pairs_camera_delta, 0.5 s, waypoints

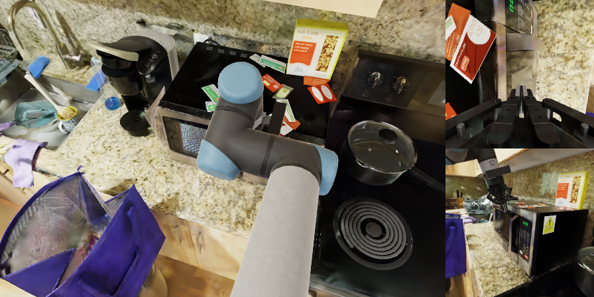R 72 -21 752, 15 32 94, -28 92 -27, 1. Camera 871, 0 -60 -80

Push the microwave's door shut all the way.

position x=-21 y=+26 z=-80 rotation rx=-0.3 ry=-0.1 rz=+0.1 grip=+63
